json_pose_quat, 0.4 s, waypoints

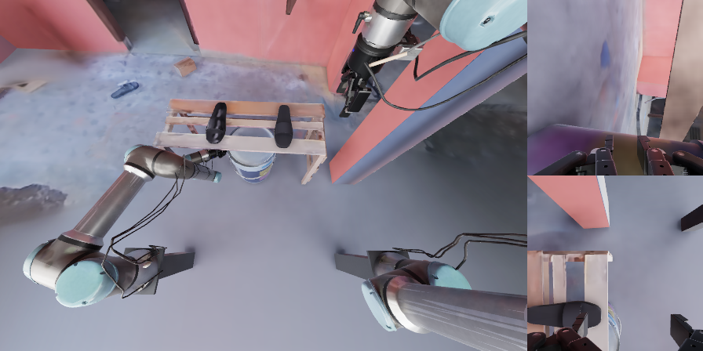R 482 -217 810, 0 1 -100, -100 6 0, 88. L 735 257 168, 54 -78 -31, 26 -20 95, 29. Camera 104 4 1178, 38 1 -92, 1 -100 -1
{"right": {"position": [0.482, -0.217, 0.810], "rotation": [0.004, -0.684, 0.729, 0.001], "gripper": 0.088}, "left": {"position": [0.735, 0.257, 0.168], "rotation": [0.570, 0.759, 0.279, 0.145], "gripper": 0.029}}

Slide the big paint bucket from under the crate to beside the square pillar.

{"right": {"gripper": 0.087}, "left": {"position": [0.687, 0.270, 0.264], "rotation": [0.620, 0.709, 0.258, 0.216], "gripper": 0.002}}
